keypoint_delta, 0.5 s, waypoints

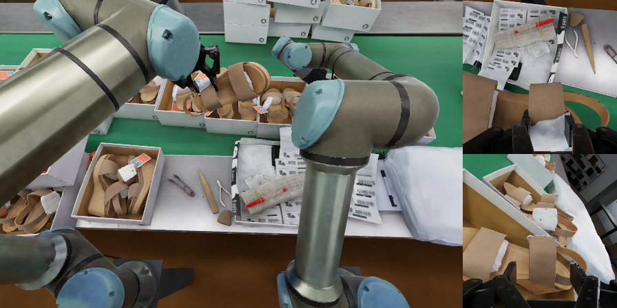R 419 630 582, 81 47 -34, 4 -64 -77, 66. L -70 401 406, 31 95 0, -93 30 -19, 40. Camera 770, -1 88 47, 100 1 0

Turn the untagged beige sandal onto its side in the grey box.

R538523483501497496501503503 L500500500537488508463512493
